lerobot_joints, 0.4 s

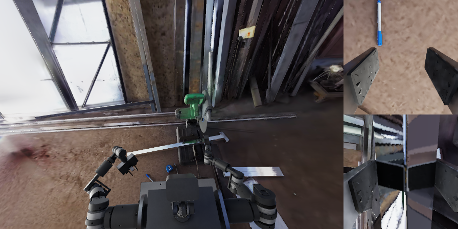R joints 136 -86 11 38 -8 -46 -13, 632 -335 128, 74 -23 -63, -66 -14 -73, 57. L joints -114 -59 130 -92 -60 97 99, 340 371 175, -26 -25 -93, -71 70 0, 49. Camera -47 22 1396, 64 0 -77, -4 -100 -3
{"right_j1.pos": 135.7, "right_j2.pos": -86.3, "right_j3.pos": 11.0, "right_j4.pos": 37.7, "right_j5.pos": -7.6, "right_j6.pos": -46.5, "right_j7.pos": -12.9, "right_grip.pos": 66, "left_j1.pos": -114.3, "left_j2.pos": -59.1, "left_j3.pos": 129.5, "left_j4.pos": -92.2, "left_j5.pos": -59.7, "left_j6.pos": 96.7, "left_j7.pos": 98.6, "left_grip.pos": 57}

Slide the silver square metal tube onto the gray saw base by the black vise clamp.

{"right_j1.pos": 135.7, "right_j2.pos": -84.8, "right_j3.pos": 11.5, "right_j4.pos": 40.0, "right_j5.pos": -7.3, "right_j6.pos": -47.5, "right_j7.pos": -14.2, "right_grip.pos": 53, "left_j1.pos": -114.3, "left_j2.pos": -59.1, "left_j3.pos": 129.5, "left_j4.pos": -92.2, "left_j5.pos": -59.7, "left_j6.pos": 96.7, "left_j7.pos": 98.6, "left_grip.pos": 58}
